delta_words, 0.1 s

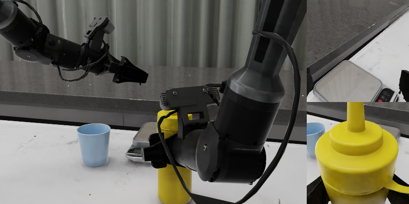R 37 227 547, -24 29 93, 97 -3 26, 62. L -47 135 739, 84 37 39, 42 -1 -91, 100. Camera 336, 0 27 96, 100 0 0

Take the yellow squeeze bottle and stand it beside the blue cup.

R right 3 up 4 away 2 cw 1 tipleft 1 close 9 L right 0 tipaway 0
